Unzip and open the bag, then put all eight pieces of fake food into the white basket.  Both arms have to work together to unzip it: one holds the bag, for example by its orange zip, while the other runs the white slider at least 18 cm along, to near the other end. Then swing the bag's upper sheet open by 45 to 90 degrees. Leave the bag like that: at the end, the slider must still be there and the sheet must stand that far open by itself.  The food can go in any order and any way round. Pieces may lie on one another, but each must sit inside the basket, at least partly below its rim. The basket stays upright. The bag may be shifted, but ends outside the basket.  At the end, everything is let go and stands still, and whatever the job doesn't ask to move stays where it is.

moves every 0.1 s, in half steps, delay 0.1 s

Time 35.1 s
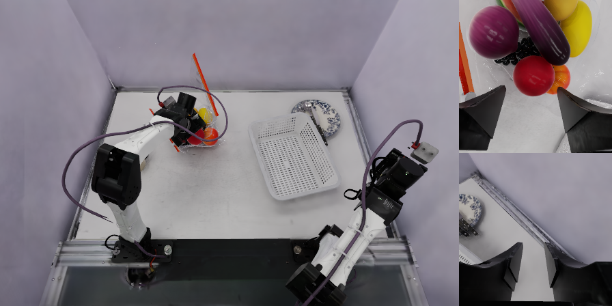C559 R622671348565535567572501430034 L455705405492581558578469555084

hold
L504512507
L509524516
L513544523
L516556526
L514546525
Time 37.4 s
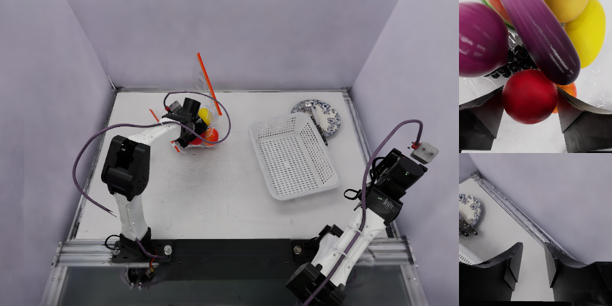C559 R622671348565535567572501430034 L456715409493583556577469555076

L423338470
L444368481506502503490
L446378474
L463422474
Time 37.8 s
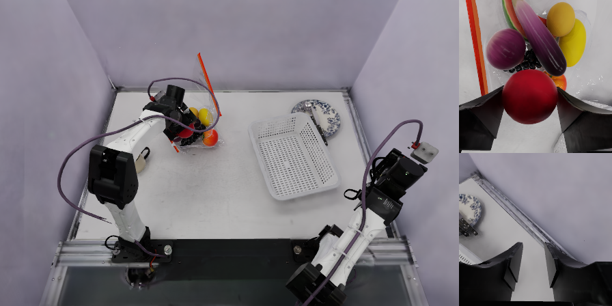C559 R622671348565535567572501430034 L448698408493582557577467555076

L470446476
L477454483
L484454488506502503490
L486452494510500502490
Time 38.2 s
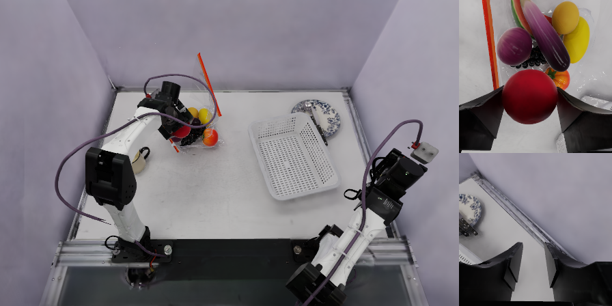C559 R622671348565535567572501430034 L446696405493584553578471556076

L486450497510500502490
L487452501511500500490
L489464502508500500490
L491488502
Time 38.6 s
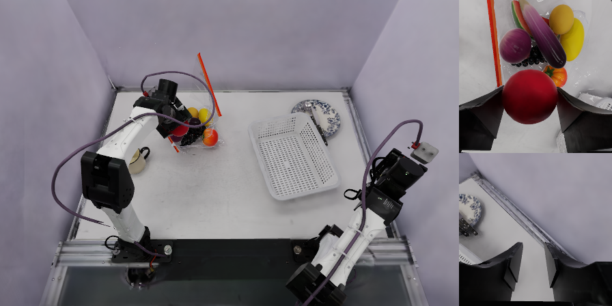C559 R622671348565535567572501430034 L445690404494582557578469554076

L497506500
L500514500
L501512501
L501512501
L501512501
L501512501
L501512501
L501512501
L501512501
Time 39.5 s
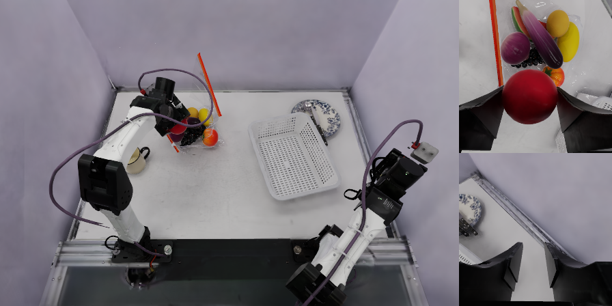C559 R622671348565535567572501430034 L444689404494581558578468554076

L500508500
hold
hold
hold
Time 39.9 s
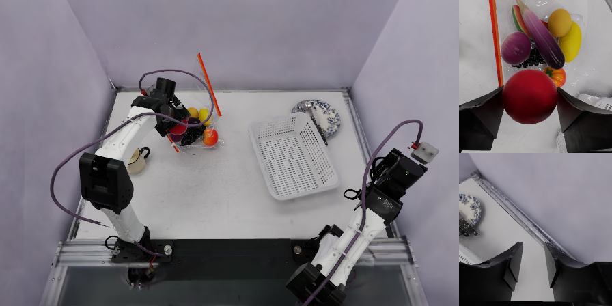C559 R622671348565535567572501430034 L444690404493582557578469554076

L517504474501506501490
L535506449501514501490
L548506429501520501490
L545482443507518499490
L549464453513520496490
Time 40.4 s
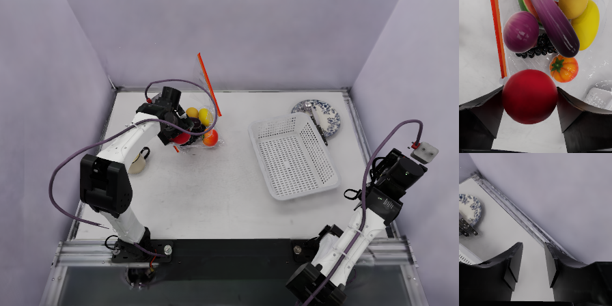C559 R622671348565535567572501430034 L448696396495585552581473552076

L552468453513520496490
L562480440510524496490
L553484449509520498490
L559480457510518496490
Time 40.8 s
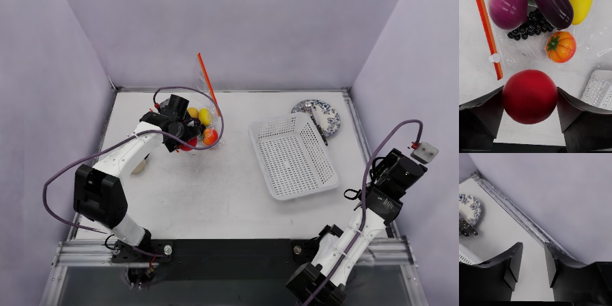C559 R622671348565535567572501430034 L457695386502584554587472541076

L562478465510516496490
L574480459510518496490
L562482465509514495490
L562478470509512495490
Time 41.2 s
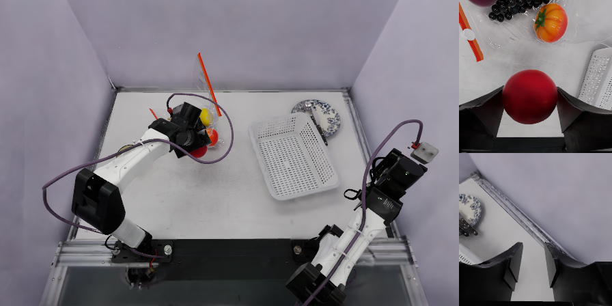C559 R622671348565535567572501430034 L468695380508584554591472530076

L566476477509508492490
L580474478509510492490
L572474483509508492490
L575472493509506492490
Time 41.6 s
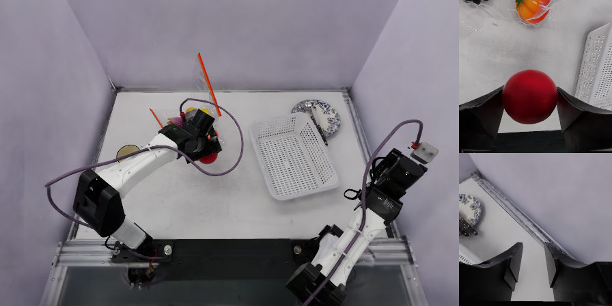C559 R622671348565535567572501430034 L478694375513583555593471522076

L578476499507504493490
L591478498505506493490
L575482496503506494490
L572484493503506494490
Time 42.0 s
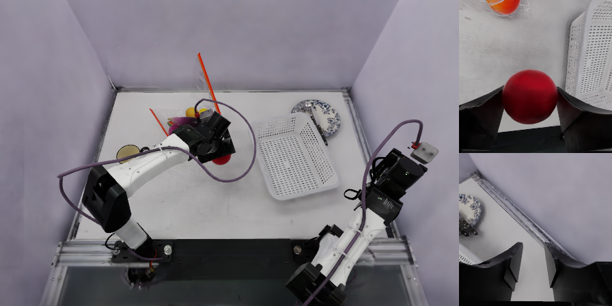C559 R622671348565535567572501430034 L490692374518581555594469516076

L571484495502506496490
L587480494502508496490
L572482493502506496490
L573486488500506497490
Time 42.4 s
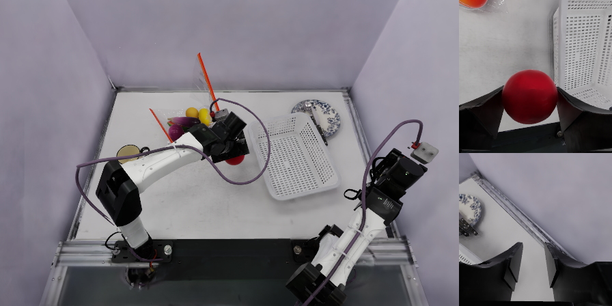C559 R622671348565535567572501430034 L502691373523581555594467510076

L568488489500506497490
L585486490500508497490
L570490490500508497490
L570494485500508497490
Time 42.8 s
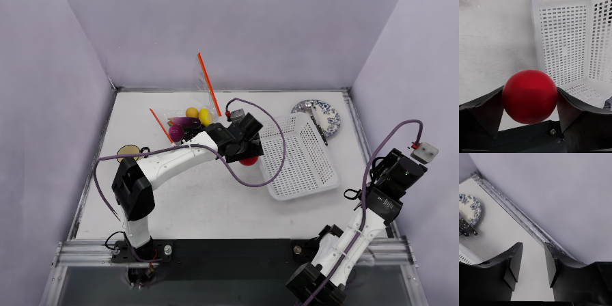C559 R622671348565535567572501430034 L514691372526580554594466505076

L569496486499508496490
L584492485499510493490
L571494486497508494490
L573502479496510493490
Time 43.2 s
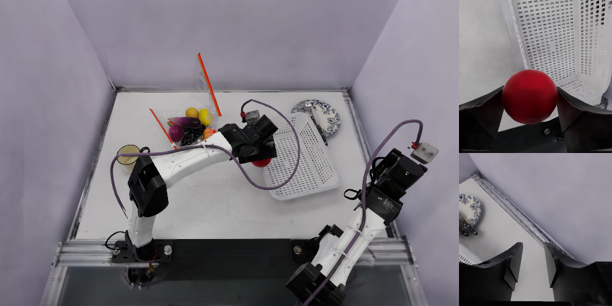C559 R622671348565535567572501430034 L525691371530579553593464500076

L573506476496510490490
L586508475495512486490
L575506475495510486490
L583510475495512480490
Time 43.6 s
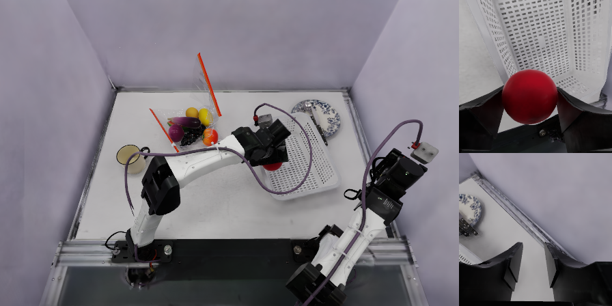C559 R622671348565535567572501430034 L534695368533580550593464496076

L586512478497510476490
L599514477497512470490
L587508480498510474490
L586516481497510473490
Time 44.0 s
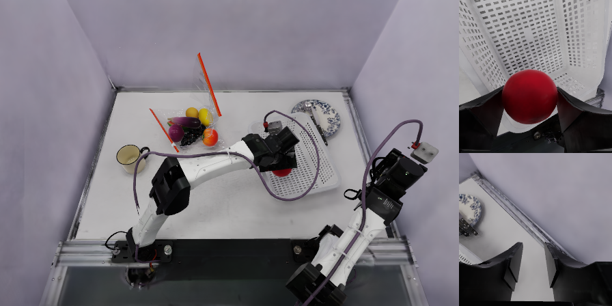C559 R622671348565535567572501430034 L544701365540579547591458493076

L586524484498508472490
L590532486499508469490
L574530486497508473490
L561546487497508479490
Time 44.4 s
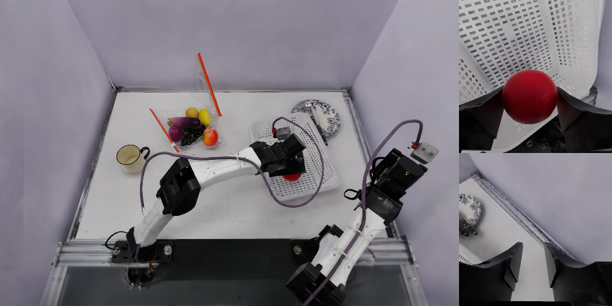C559 R622671348565535567572501430034 L552706364547576546587452490076

L553546492497506481490
L550542498498504483490
L545540496496504484490
L540534493498504486490
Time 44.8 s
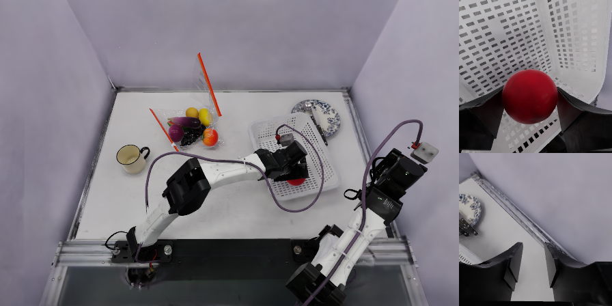C559 R622671348565535567572501430034 L557716364551574544585448489076

L533520492496504487490
L530512491498504489490
L526510493498504489490
L524510494499504490490
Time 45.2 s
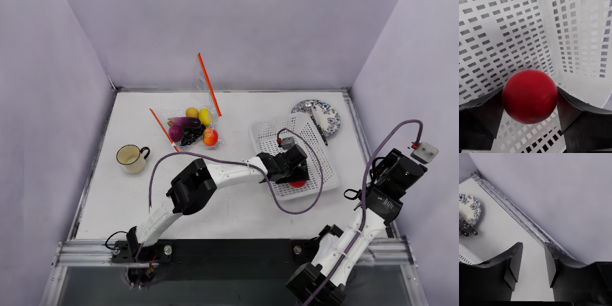C559 R622671348565535567572501430034 L559720365552573544584446489076

L523512493498504491490
L520512492498504491490
L519514491497504494490
L519512491499502493490
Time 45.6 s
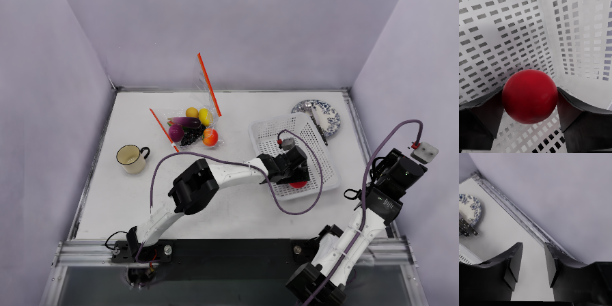C559 R622671348565535567572501430034 L560722365553572544583446489076

L517506492499502493514
L517502492498502491510
L516498491497502494510
L513500491497502494500
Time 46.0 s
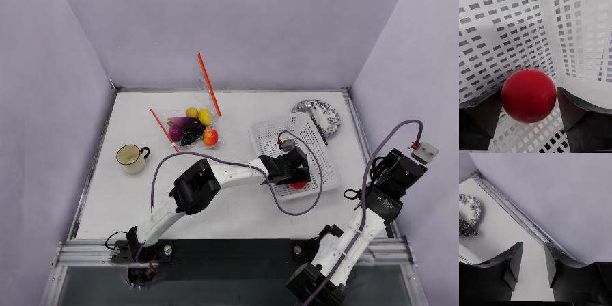C559 R622671348565535567572501430034 L561723365554572544583445488084

L512500489497502494500
L513500491497502494500
L510500491496504496500
L507502490
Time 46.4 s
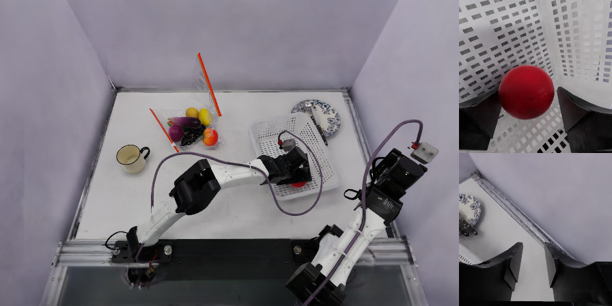C559 R622671348565535567572501430034 L562723365555571544582444489084

L505502493
hold
hold
hold
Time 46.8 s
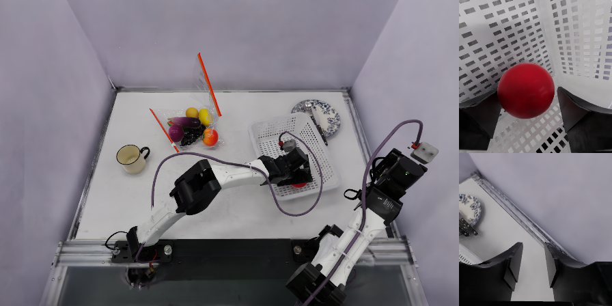C559 R622671348565535567572501430034 L562723364556572542581443488084

hold
L493466495
L485432489
L465392489504500504500
L445352485507502510500
L454354491508502506500
L432344508518506514500
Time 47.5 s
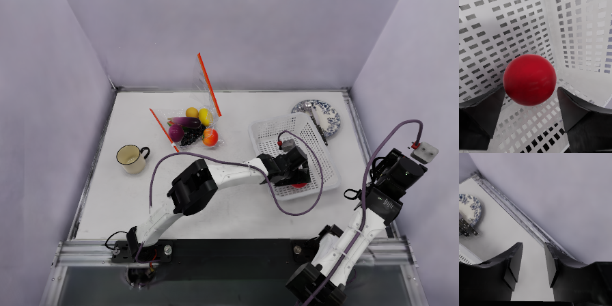C559 R622671348565535567572501430034 L558715361553575540584446489084

L406360521524510524500
L381394527527512535500
L374410534527512538500
L372420544527510535500
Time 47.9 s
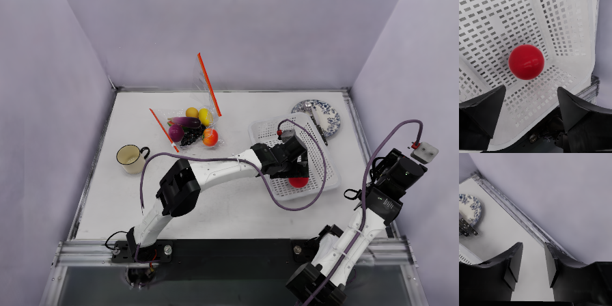C559 R622671348565535567572501430034 L551703361551576542586453480084

L395440536523508528500
L392452531520508525500
L388460526520508525500
L377460529520508525500
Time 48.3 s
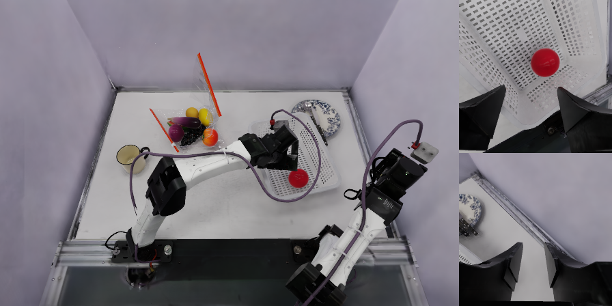C559 R622671348565535567572501430034 L538697365544578545590466471084

L400454530519504518500
L399450532521504514500
L398456531519506512500
L385466529521508514500
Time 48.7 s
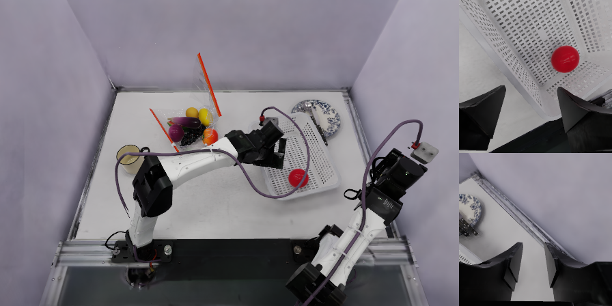C559 R622671348565535567572501430034 L525696368539579547591475467084

L409460531519506509500
L415456532520506504500
L417458530520508501500
L401468528518510502500
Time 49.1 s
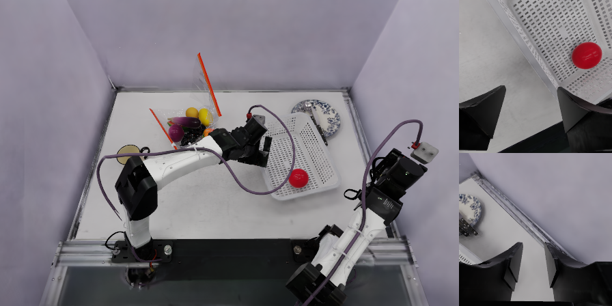C559 R622671348565535567572501430034 L513695371537578550591481464084

L418466526515508502500
L425462531517510501500
L427466529517514501500
L408478527514514503500
